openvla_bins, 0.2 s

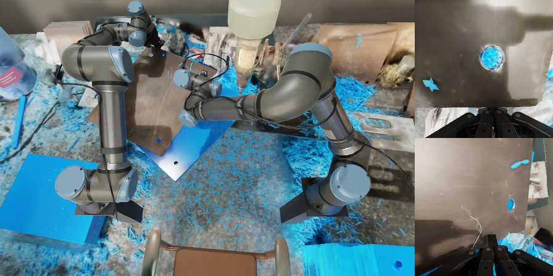R -10 -279 1222, 29 -16 94, 33 -91 -25, 0. L -285 -528 1384, 12 24 96, -90 -37 21, 1. Camera 1005, -2 -45 -89

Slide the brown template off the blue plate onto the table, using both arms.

125 126 129 128 127 126 0 124 128 128 128 128 127 0
